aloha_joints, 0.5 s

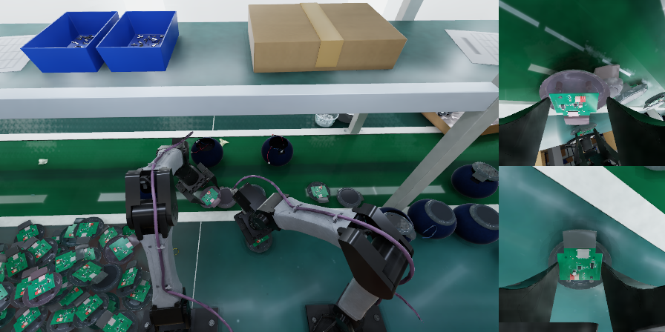R joints 45 97 61 -33 6 14, 244 5 39, 32 17 -93, 51 -86 1, 57. L joints 4 125 94 -53 20 -38, 410 180 32, 12 -34 -93, 63 -70 33, 77. Camera -83 44 799, 63 -2 -77, -3 -100 0
[0.068, 2.179, 1.638, -0.932, 0.356, -0.658, 0.88, 0.791, 1.701, 1.057, -0.569, 0.105, 0.237, 0.66]

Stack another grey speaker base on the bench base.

[0.072, 2.181, 1.622, -0.935, 0.378, -0.666, 0.89, 0.781, 1.739, 1.069, -0.574, 0.089, 0.223, 0.49]
